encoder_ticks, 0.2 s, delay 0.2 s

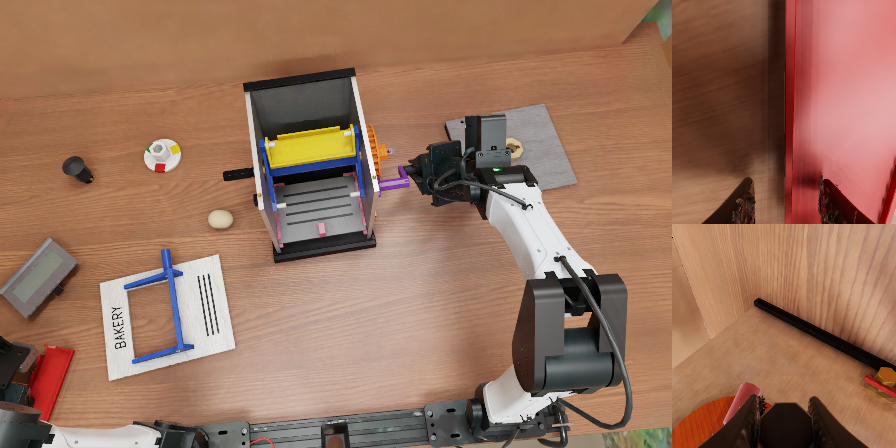R joints -2 102 68 -23 -29 85, 438 -182 133, 50 46 -73, -81 -6 -59, 18. L joints 72 110 65 -46 0 88, 103 559 21, -1 -1 -100, -28 -96 1, 31. Camera 54 -9 947, 34 -2 -94, -9 -100 -1
2025,3204,2822,1785,1720,3021,18,2863,3297,2793,1526,2045,3047,31

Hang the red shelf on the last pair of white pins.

2019,3175,2851,1752,1742,3028,13,2863,3297,2793,1526,2045,3047,32
